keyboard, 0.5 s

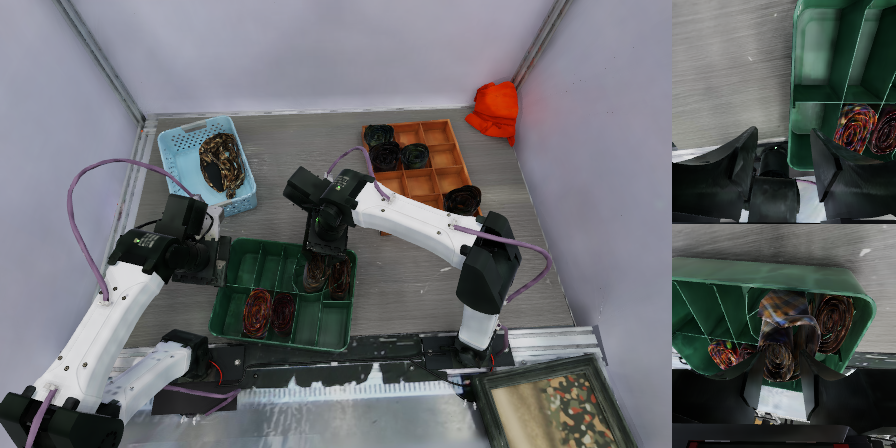R -30 740 297, -18 98 9, 98 19 -11, 38. L -266 744 255, 4 95 32, 99 -1 -11, 54. Camera 873, 1 89 46, 100 -1 0

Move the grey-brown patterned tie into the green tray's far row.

R> a14 f26 w4 k1 l8 x14
